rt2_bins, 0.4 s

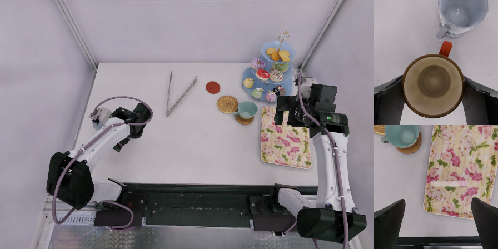R 264 -329 242, 69 1 -72, 0 -100 -1, 86. L 229 331 142, 31 74 -60, 93 -36 3, 64. Camera -178 14 941, 50 3 -86, 3 -100 -2

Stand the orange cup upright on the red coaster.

0 128 128 128 128 128 128 1 185 63 133 133 125 56 99
